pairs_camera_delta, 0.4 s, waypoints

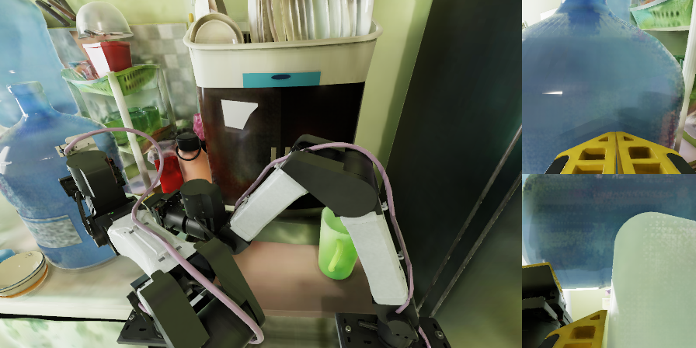R -271 77 565, -90 -19 39, 4 86 52, 9. L -402 -21 543, -67 -46 58, 74 -39 55, 0. Camera 559, -3 -86 -52

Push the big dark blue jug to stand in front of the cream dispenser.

R: position x=-12 y=-16 z=+6 rotation rx=+0.6 ry=+0.0 rz=+0.8 grip=-9 | L: position x=-11 y=+2 z=+6 rotation rx=-2.6 ry=-1.1 rz=-1.9
